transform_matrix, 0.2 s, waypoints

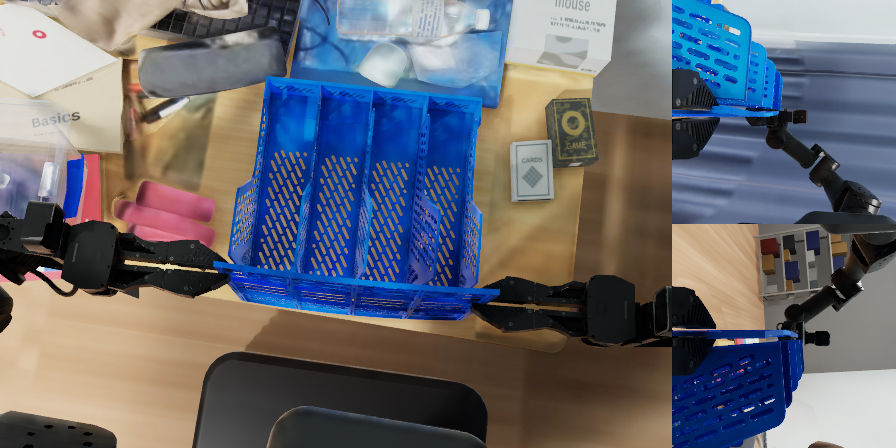R 257 -137 191, -6 99 -10, 100 6 -8, 7. L 243 181 229, 5 -100 -4, -100 -5 8, 7. Camera 169 30 1070, 18 3 -98, 15 -99 0
right matrix: 0.074 0.995 -0.064 0.257 0.106 0.056 0.993 -0.137 0.992 -0.080 -0.102 0.191; gripper: 0.007
left matrix: 0.083 -0.995 0.050 0.243 -0.034 -0.053 -0.998 0.181 0.996 0.081 -0.038 0.229; gripper: 0.007

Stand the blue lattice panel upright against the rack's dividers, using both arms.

right matrix: 0.073 0.995 -0.065 0.257 0.104 0.057 0.993 -0.137 0.992 -0.079 -0.099 0.191; gripper: 0.019
left matrix: 0.077 -0.996 0.049 0.242 -0.034 -0.052 -0.998 0.182 0.996 0.075 -0.038 0.228; gripper: 0.019
